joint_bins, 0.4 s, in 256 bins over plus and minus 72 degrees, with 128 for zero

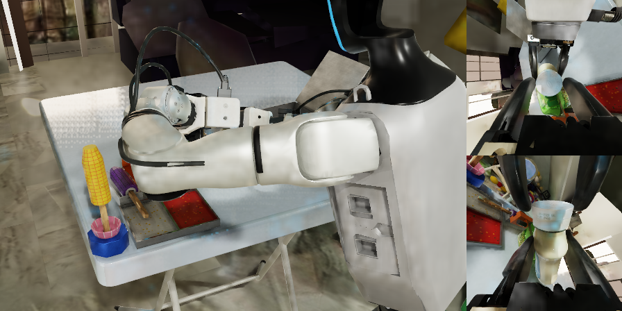R joints -54 -60 66 -18 14 16 -30, 356 -56 132, 87 49 -8, 33 -46 82, 44. L joints -83 53 -65 15 -3 -32 -33, 329 -17 165, 21 -81 -54, -36 45 -82, 41. Camera -261 594 571, 58 -66 -48, -75 -66 0

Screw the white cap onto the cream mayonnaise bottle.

128 128 128 128 128 128 128 0 119 124 127 139 151 108 132 0
